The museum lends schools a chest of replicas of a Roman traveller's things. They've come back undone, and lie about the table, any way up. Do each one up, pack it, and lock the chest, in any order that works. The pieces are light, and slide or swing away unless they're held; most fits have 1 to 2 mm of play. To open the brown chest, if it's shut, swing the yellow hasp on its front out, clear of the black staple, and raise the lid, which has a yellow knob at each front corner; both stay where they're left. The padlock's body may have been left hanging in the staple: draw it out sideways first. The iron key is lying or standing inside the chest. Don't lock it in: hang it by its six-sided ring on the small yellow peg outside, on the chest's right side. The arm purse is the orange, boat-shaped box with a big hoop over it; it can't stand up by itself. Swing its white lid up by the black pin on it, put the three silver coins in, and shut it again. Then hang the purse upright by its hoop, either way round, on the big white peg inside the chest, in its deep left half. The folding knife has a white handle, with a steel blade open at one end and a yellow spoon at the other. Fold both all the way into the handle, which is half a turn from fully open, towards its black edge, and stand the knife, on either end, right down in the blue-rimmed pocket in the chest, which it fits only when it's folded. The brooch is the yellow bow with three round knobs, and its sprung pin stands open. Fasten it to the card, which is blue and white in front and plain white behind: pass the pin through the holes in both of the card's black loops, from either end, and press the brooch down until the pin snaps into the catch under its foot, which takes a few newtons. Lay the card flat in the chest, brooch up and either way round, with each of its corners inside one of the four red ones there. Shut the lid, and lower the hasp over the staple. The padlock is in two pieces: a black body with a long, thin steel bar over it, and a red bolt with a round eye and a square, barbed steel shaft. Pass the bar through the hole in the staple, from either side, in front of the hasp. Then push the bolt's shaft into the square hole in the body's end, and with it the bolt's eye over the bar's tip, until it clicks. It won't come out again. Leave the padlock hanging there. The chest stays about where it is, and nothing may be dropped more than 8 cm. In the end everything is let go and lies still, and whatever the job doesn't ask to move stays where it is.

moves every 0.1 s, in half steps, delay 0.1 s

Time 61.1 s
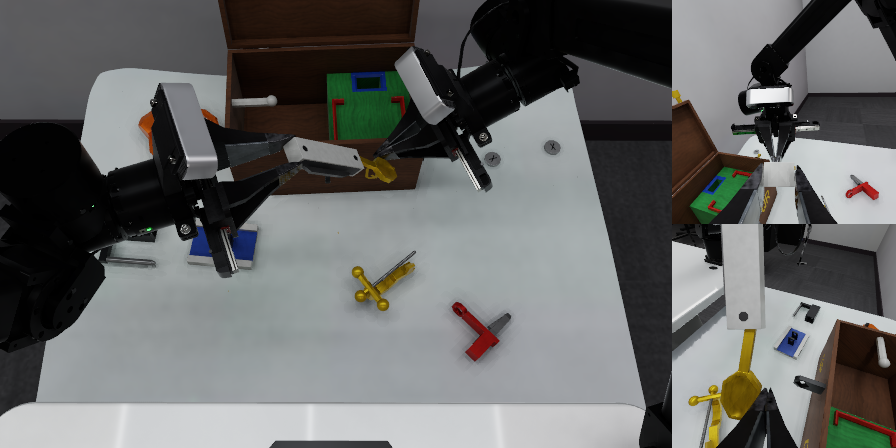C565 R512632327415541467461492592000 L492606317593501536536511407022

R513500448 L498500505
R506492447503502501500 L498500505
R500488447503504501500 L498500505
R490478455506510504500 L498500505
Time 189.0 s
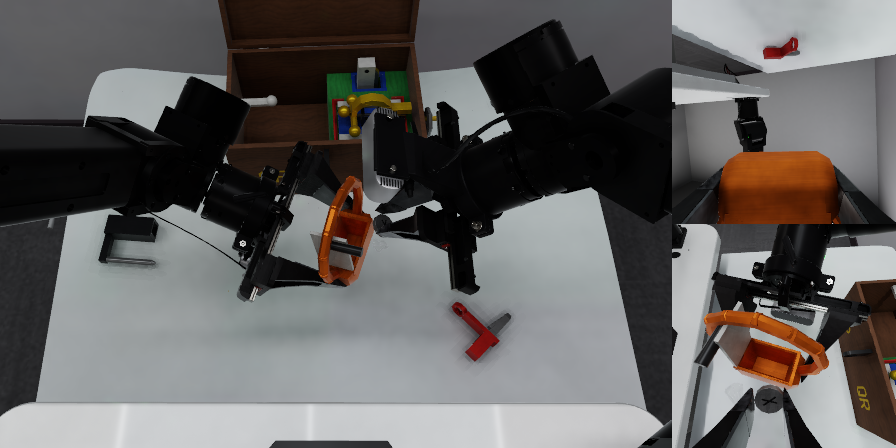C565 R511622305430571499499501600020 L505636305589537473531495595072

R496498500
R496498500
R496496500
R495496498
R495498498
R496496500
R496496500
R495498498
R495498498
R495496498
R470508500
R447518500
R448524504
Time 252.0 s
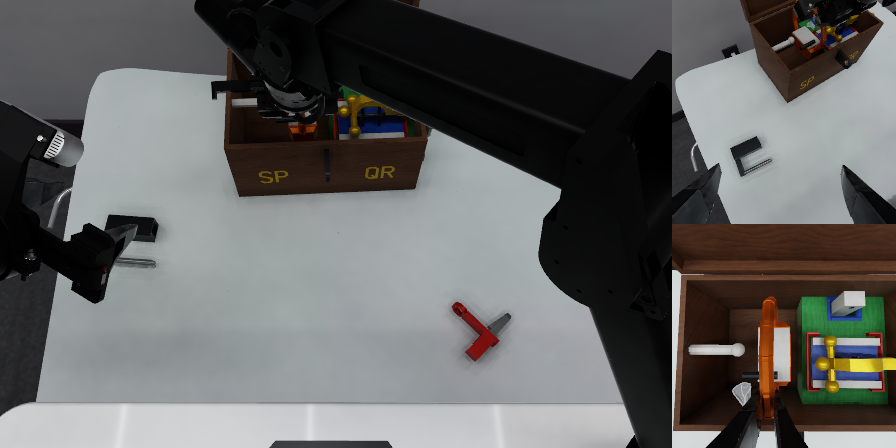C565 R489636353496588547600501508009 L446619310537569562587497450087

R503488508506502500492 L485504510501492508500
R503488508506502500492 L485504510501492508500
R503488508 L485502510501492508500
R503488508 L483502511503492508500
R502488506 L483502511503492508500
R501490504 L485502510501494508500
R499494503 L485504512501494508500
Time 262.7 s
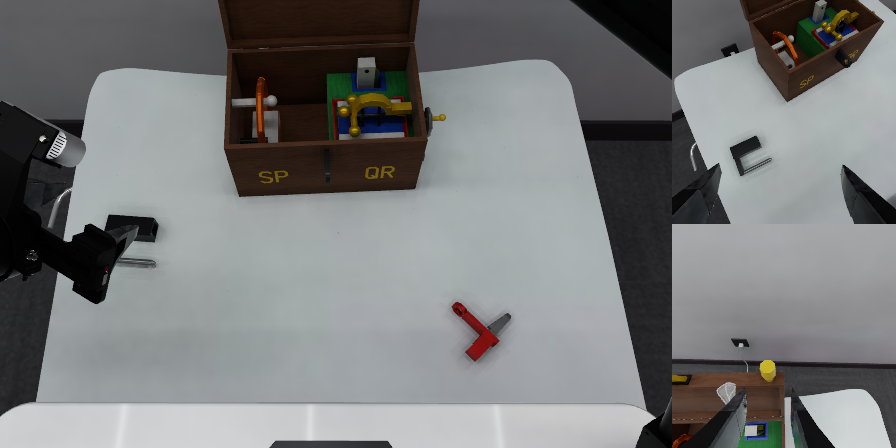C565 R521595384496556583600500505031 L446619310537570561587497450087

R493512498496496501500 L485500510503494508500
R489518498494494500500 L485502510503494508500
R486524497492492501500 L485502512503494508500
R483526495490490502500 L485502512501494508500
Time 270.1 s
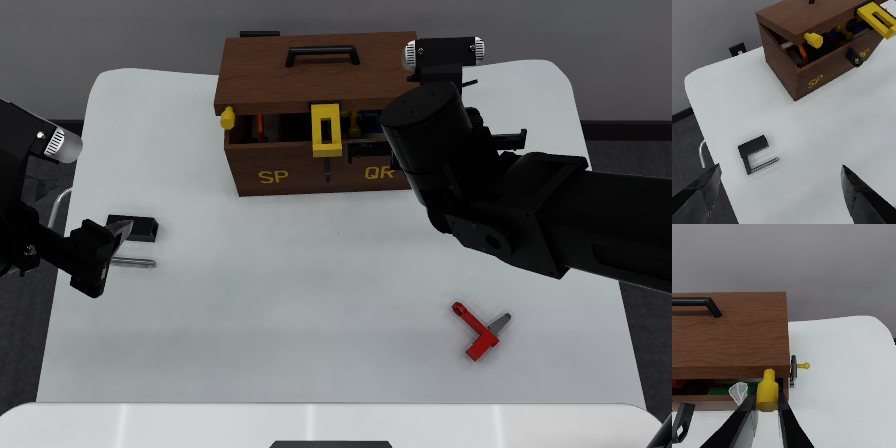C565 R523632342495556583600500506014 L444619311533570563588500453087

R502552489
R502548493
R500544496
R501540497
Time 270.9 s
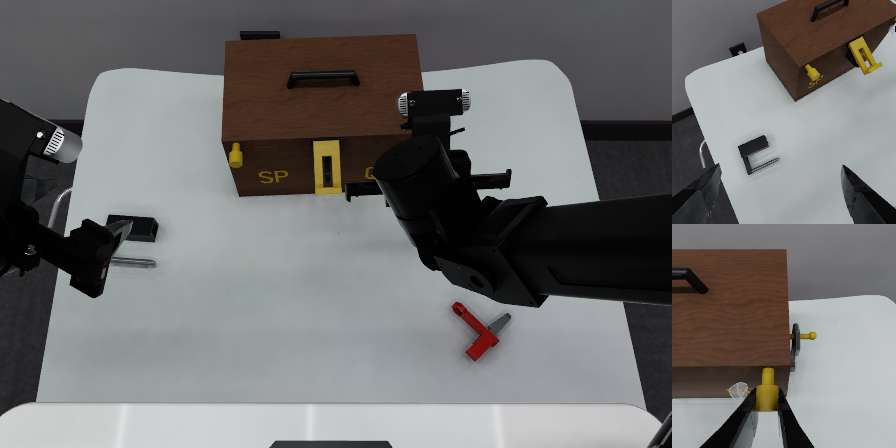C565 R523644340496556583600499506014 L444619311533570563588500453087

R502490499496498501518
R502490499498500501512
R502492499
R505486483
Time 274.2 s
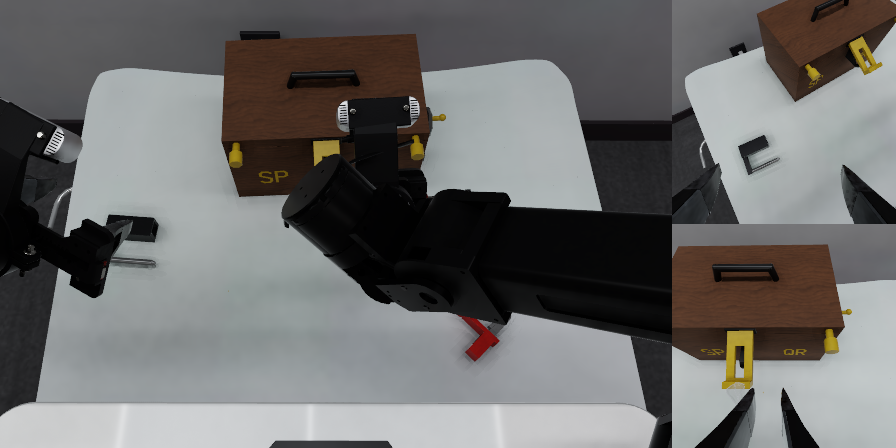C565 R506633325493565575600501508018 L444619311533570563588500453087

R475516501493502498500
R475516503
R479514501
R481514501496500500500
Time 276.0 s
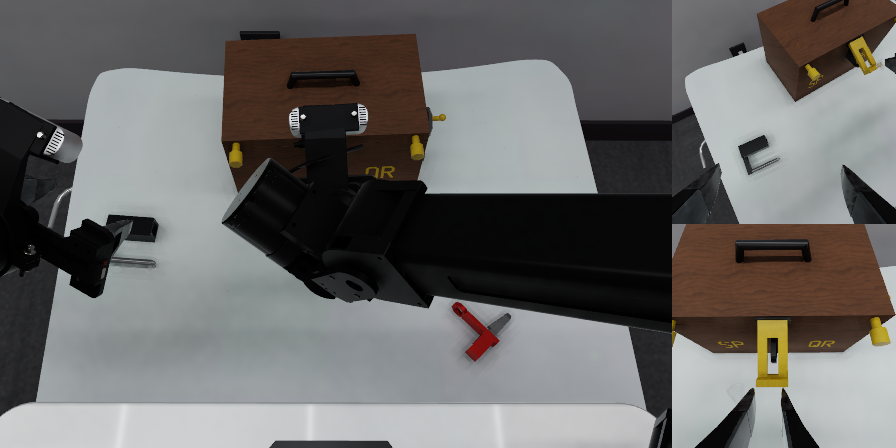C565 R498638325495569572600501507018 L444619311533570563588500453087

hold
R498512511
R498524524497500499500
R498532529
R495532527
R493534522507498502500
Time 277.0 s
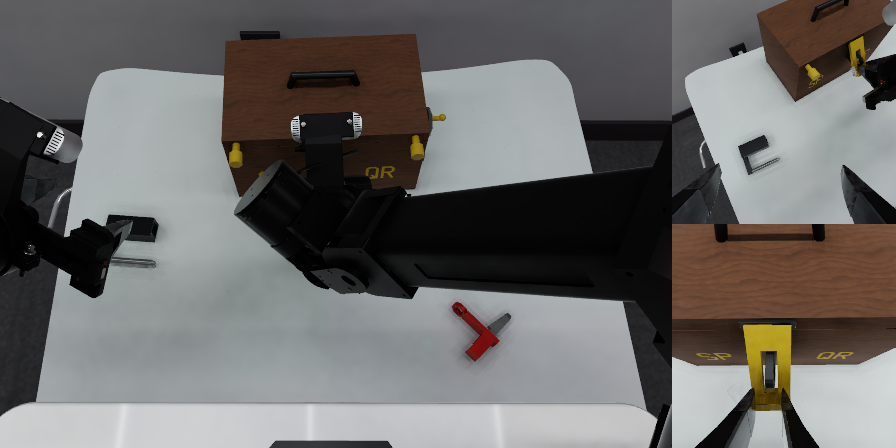C565 R497650334494565575600501507018 L444619311533570563588500453087

R498516541520500501500
R499506539515500501500
R499500532511502500500
R501496519506502500500
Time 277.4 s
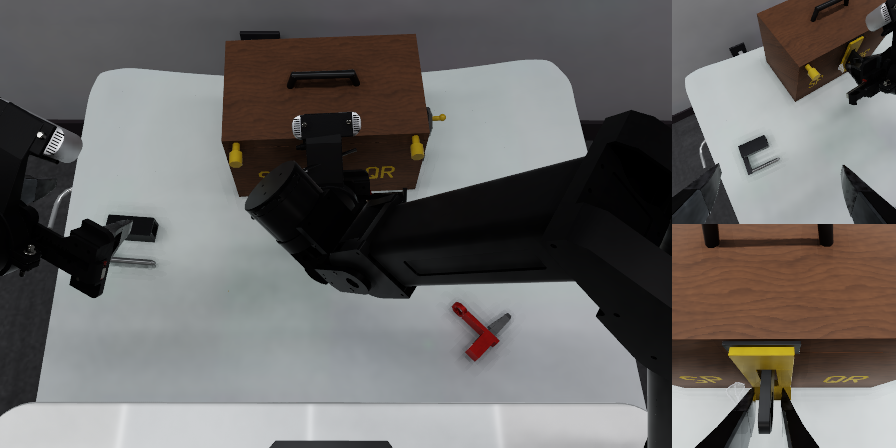C565 R496654339494560580600500507018 L444619311533570563588500453087

R500494511
R500480489
R502464470
R506454453
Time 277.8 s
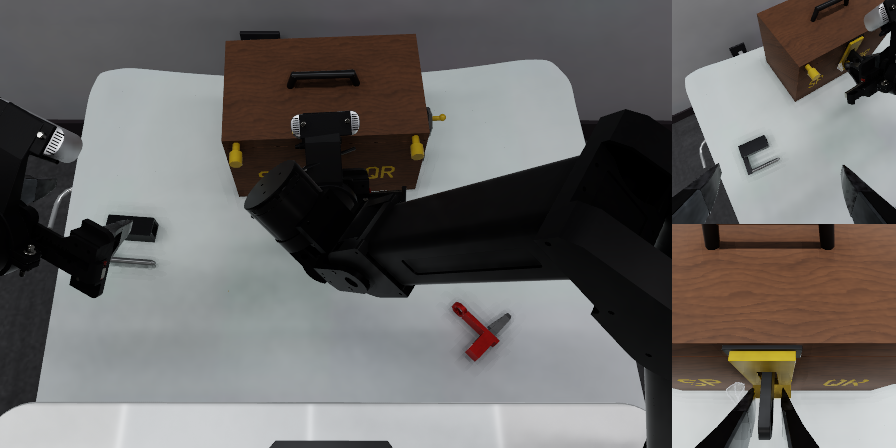C565 R496651337494559580600500508018 L444619311533570563588500453087

R507456449
R510474469
R508490488
R508496499
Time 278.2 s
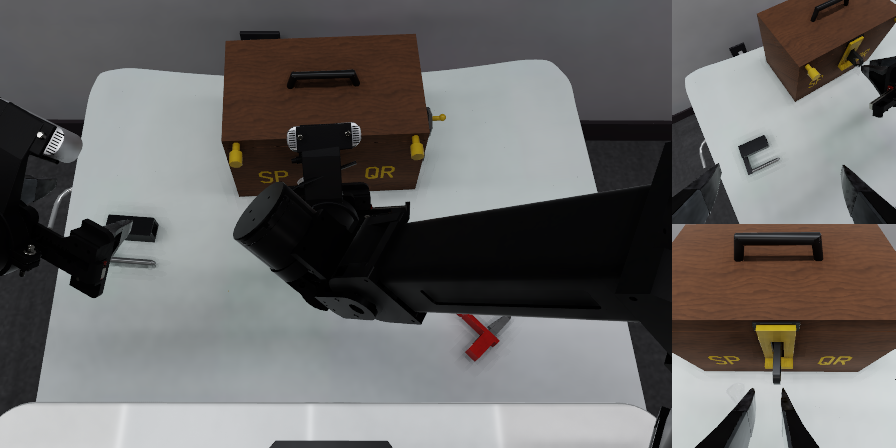C565 R496646331493559581600501508018 L444619311533570563588500453087

R506496500
R504494500
R505494502
R504494500
R504494500
R504494500
R504494500
R504494500
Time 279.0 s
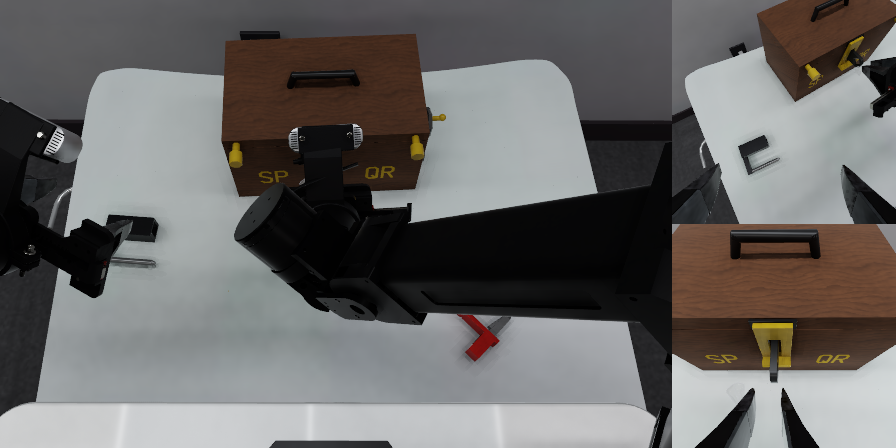C565 R497646331494559581600500507018 L444619311533570563588500453087

R503496501
hold
hold
hold
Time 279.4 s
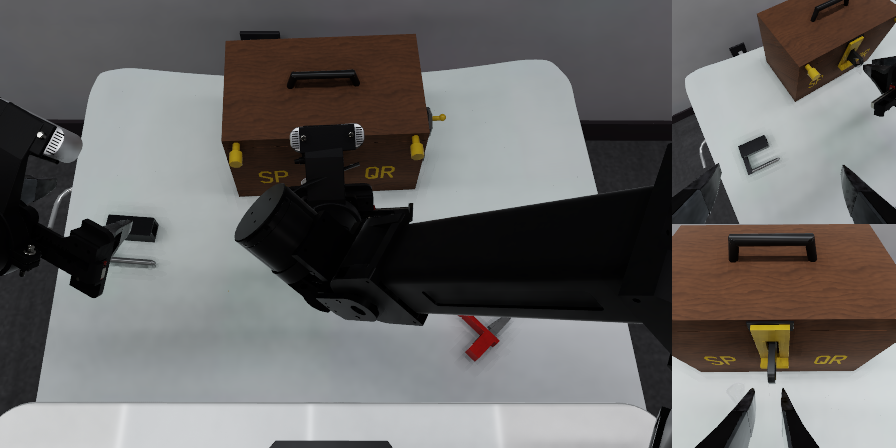C565 R497646331495558581600500507018 L444619311533570563588500453087

R516494475490488497506
R531488450481478494506
R522492456483480495500
R530508459481478494500
R545518454478474491500
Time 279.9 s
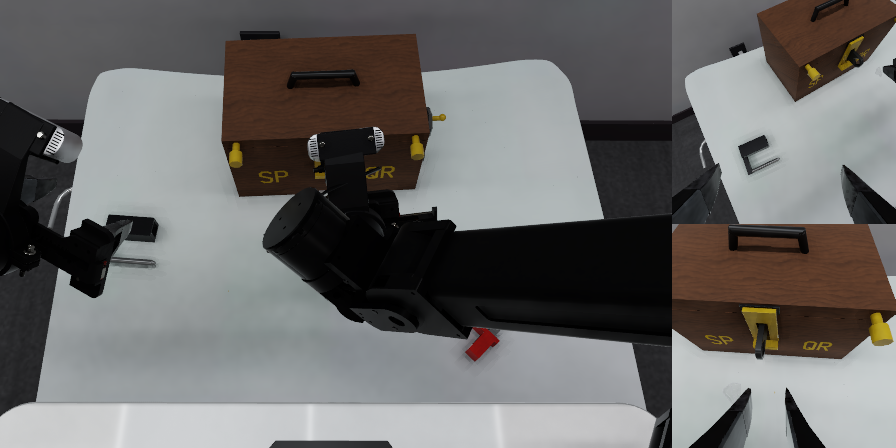C565 R503644323488565575599499517023 L444619311533570563588500453087

R542514459478476493500
R543516461480476492500
R552522455478476493500
R552522457478476493500
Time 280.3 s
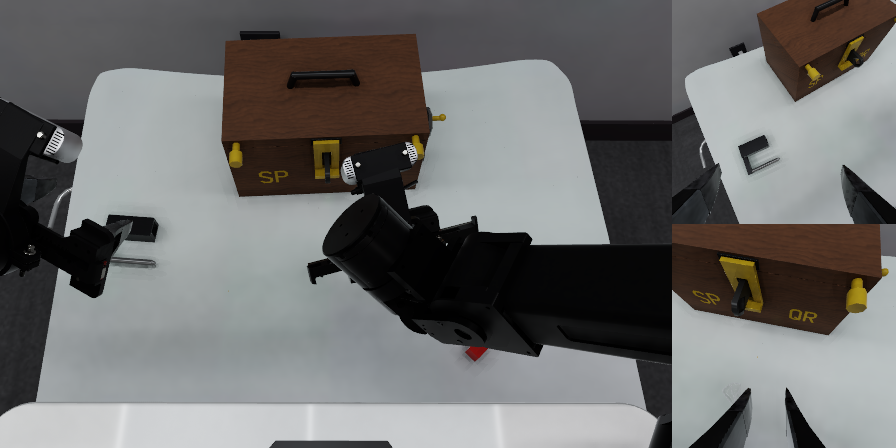C565 R514646315481574564595498530023 L444619311533570563588500453087

R552522455478476493500
R554522455476474494500
R552524457478474493500
R552526455476472494500
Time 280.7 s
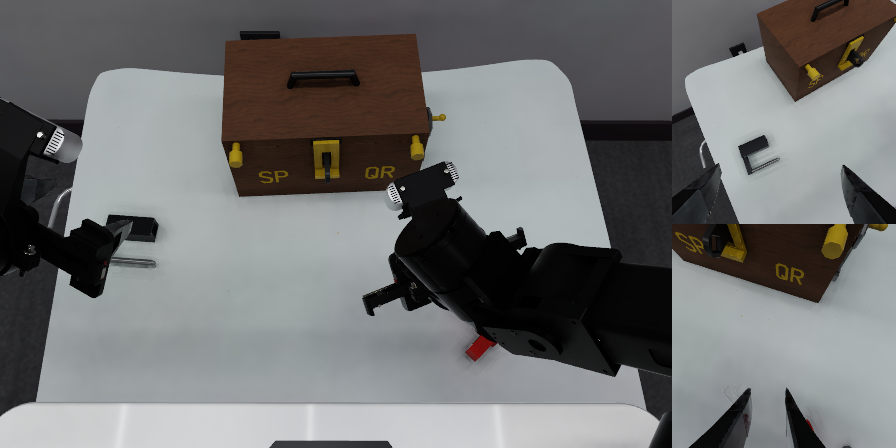C565 R525649308477582552591499542023 L444619311533570563588500453087

R555526452476472494500
R550524456478474493500
R544526458478474493500
R539528462477474496500
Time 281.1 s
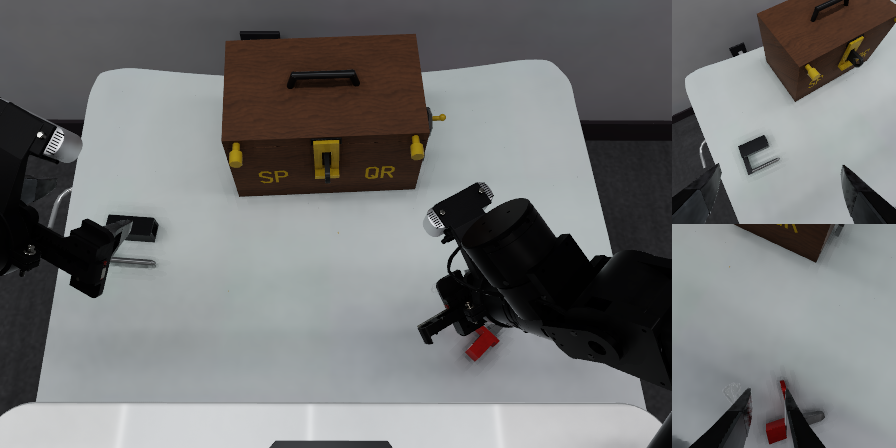C565 R535653301475589539585501553023 L444619311533570563588500453087

R534526464480476497500
R523518470484480497500
R513520476485482499500
R508522482485484499500
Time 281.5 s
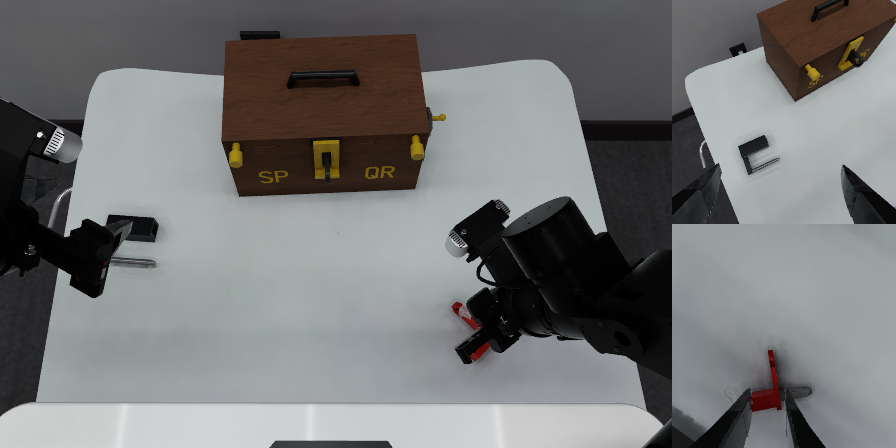C565 R542657297474592528579504561023 L444619311533570563588500453087

R505522483487484500500
R501518485489486500500
R500516487490488502500
R498516490490490502500
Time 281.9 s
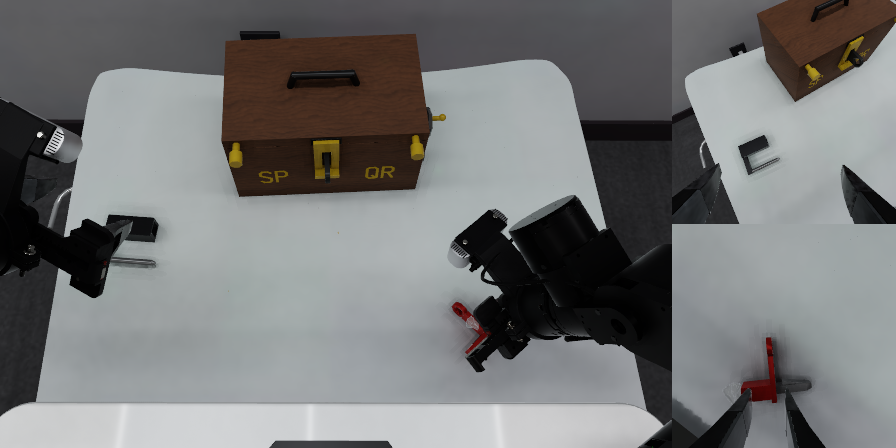C565 R544660295475594521575506566023 L444619311533570563588500453087

R498516490490488502500
R498514490491490503500
R495506493493492505500
R493502494495494504500
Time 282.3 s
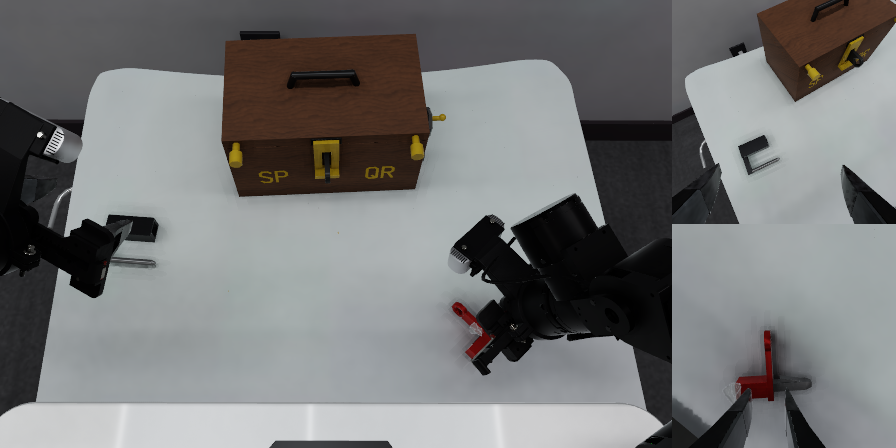C565 R545662295475595516572507569023 L444619311533570563588500453087

R493502494497496503500
R493500494
R493500494
R493500494
R493502494
R493502494
R493502494
R494500496
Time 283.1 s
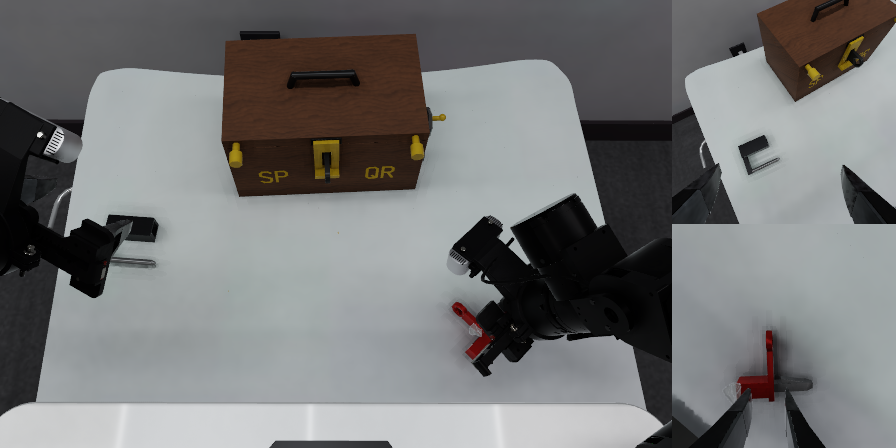C565 R544662295475595516572507569023 L444619311533570563588500453087

R496500495
R496500495
R496502495
R496502495
R496502495
R496500495
R496500495
R497502497
R497502497
R497500497
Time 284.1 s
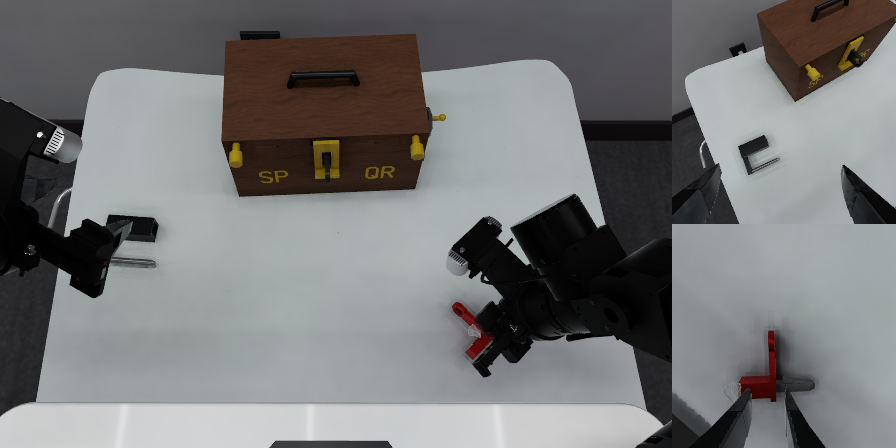C565 R544662294474595516571508569023 L444619311533570563588500453087

R497500497
R497500497
hold
R497500497
R497500497
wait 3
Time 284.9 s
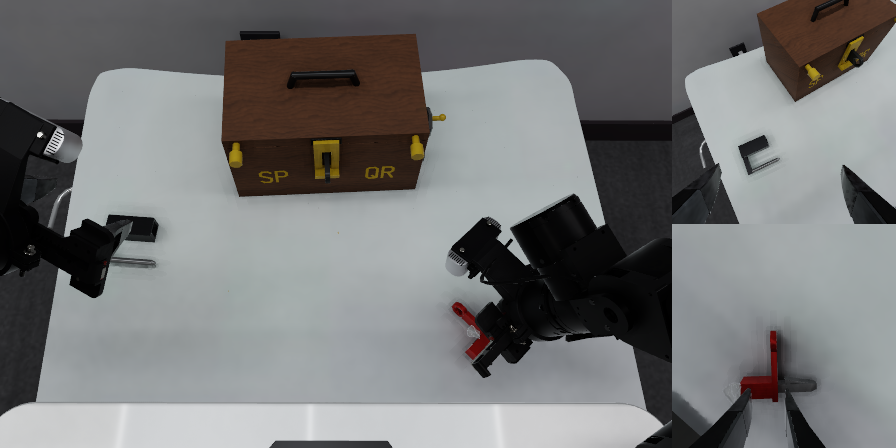C565 R544662294473595515571509570023 L444619311533570563588500453087

hold
R496524506495498504500
R492546512491496505500
R492536512496496506500
R487526511
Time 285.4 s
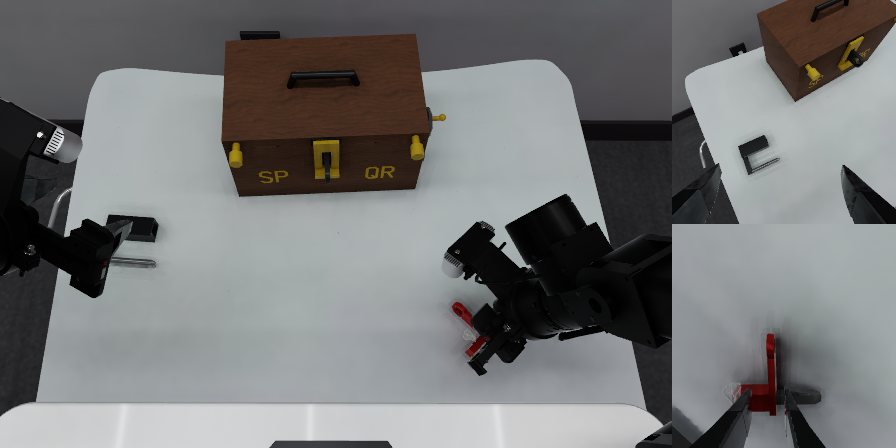C565 R543668295472595510570514570023 L444619311533570563588500453087

R486530509
R491522505
R496506506503502501477
R497500503502502499477
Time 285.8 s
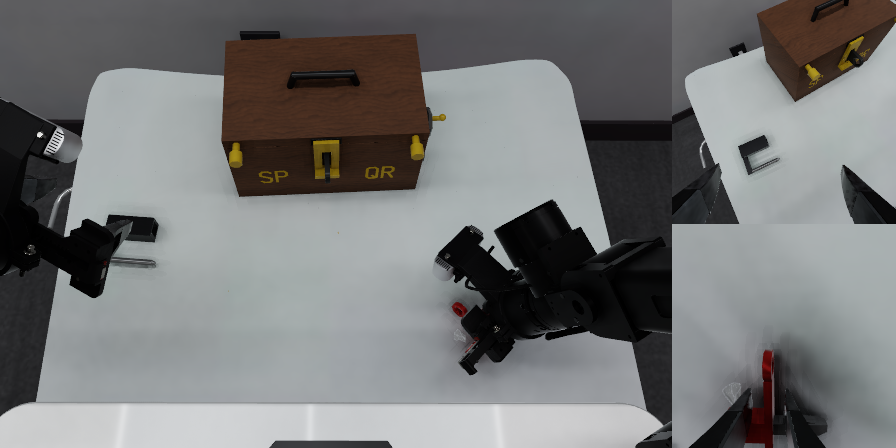C565 R542672296470595510569514571011 L444619311533570563588500453087

R500500500502502499490
R501500502500500500495
R500500500500500500495
R500500500500500500495
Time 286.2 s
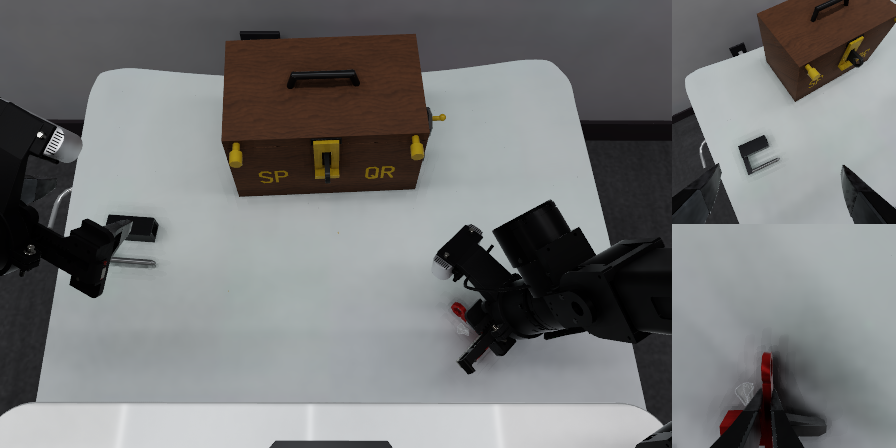C565 R541672296471595511570514570005 L444619311533570563588500453087

R500470500
R500440500
R502454499
R506486493
R506502493
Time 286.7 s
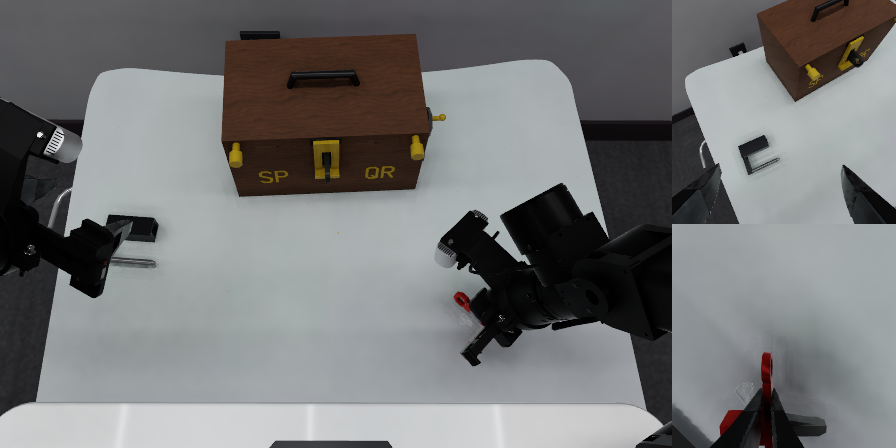C565 R541665296471595511570513571005 L444619311533570563588500453087

hold
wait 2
R470476511502494499495
R439454520501486497495
R425464528504486499495
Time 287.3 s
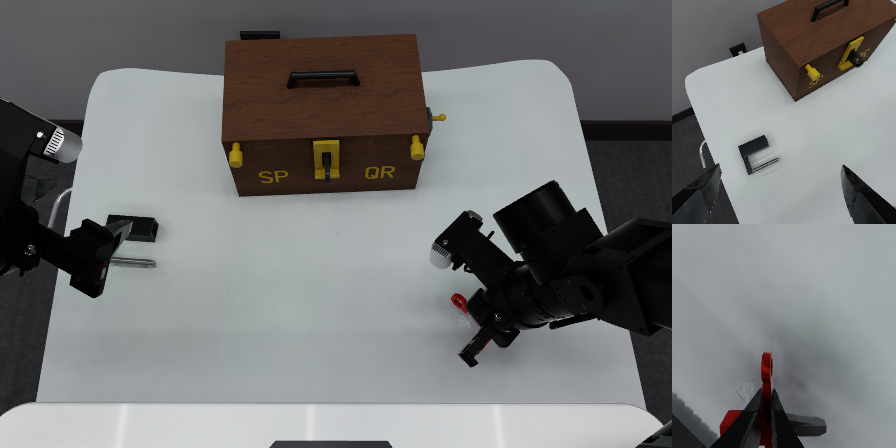C565 R535660298470595510566513574005 L444619311533570563588500453087

R432488523501492497495
R436500522500494496495
R456498519
R454500519504496499495
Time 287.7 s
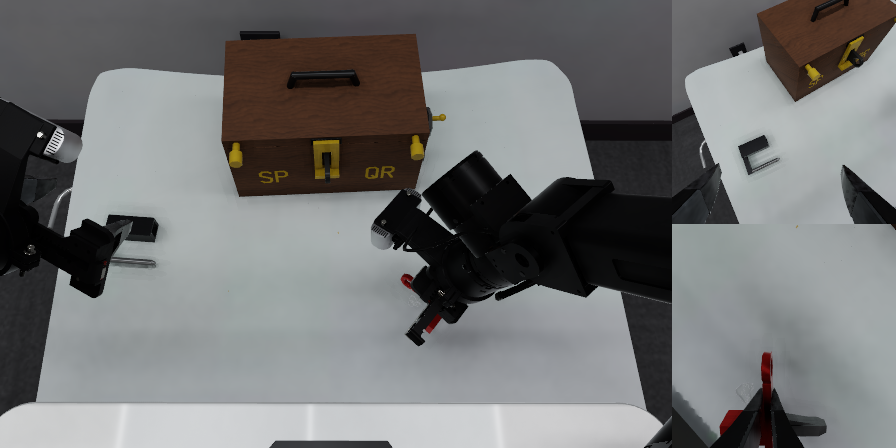C565 R523659301470595508561512578005 L444619311533570563588500453087

R443502523504496499495
R426500530504494500495
R451500522
R453504522502496499495
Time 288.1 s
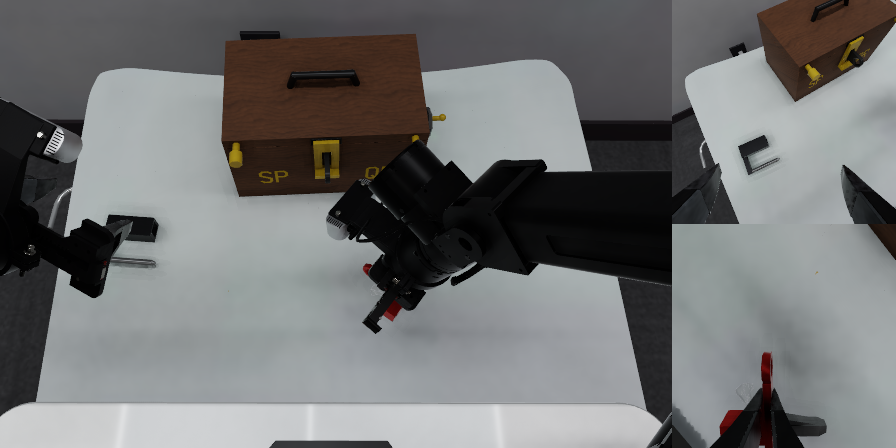C565 R512660305470595508558511581005 L444619311533570563588500453087

R443508525502494499495
R432508525504492500495
R453504517504494499495
R469516514504496499495
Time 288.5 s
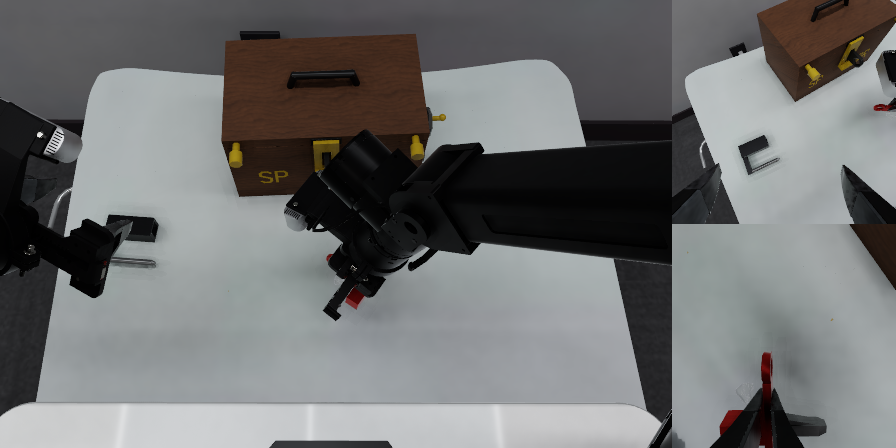C565 R502662309470595507554511584005 L444619311533570563588500453087

R477528513504496499495
R477532513
R477522513504496500495
R480514514505496502495
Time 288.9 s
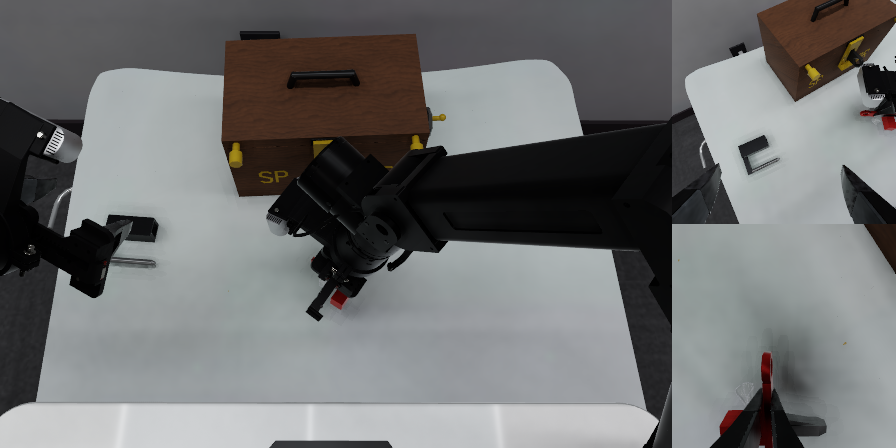C565 R499667310472596506553510584005 L444619311533570563588500453087

R485512510504496500495
R490510508
R494510507
R494512507
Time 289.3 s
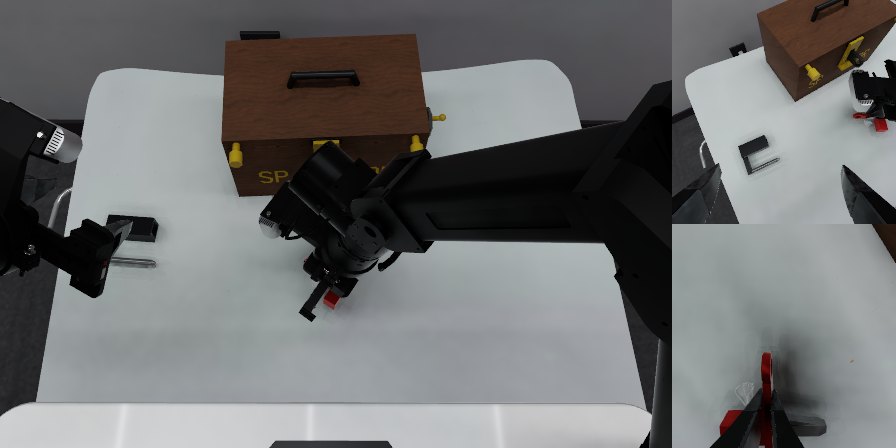C565 R497670310471596506551510585005 L444619311533570563588500453087

R496514506
R498512505
R500506504
R499502503
